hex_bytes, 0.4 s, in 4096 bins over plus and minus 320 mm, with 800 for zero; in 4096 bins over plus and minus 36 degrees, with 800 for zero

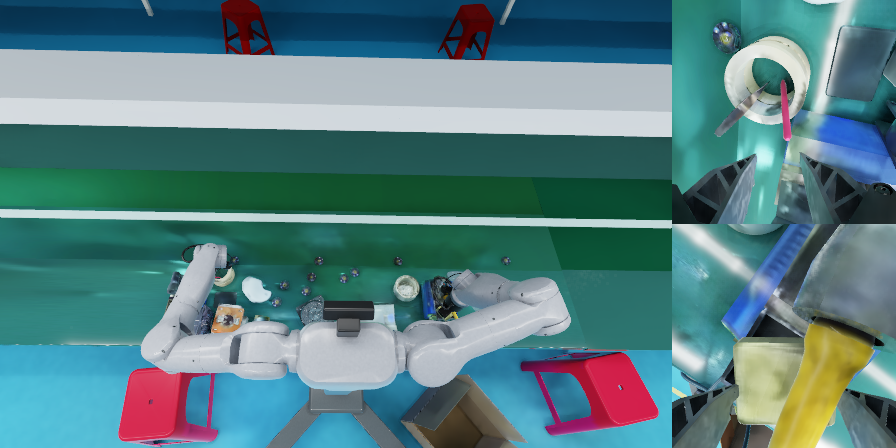R 464 1314 337, 3 100 -4, 80 0 60, 57. L -476 1269 474, -33 93 16, 9 20 -97, 30. Camera 1436, 2 88 48, 100 -2 0

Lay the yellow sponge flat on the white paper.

7FF8037FF7FC7FE7F021C800800800800800800A2A
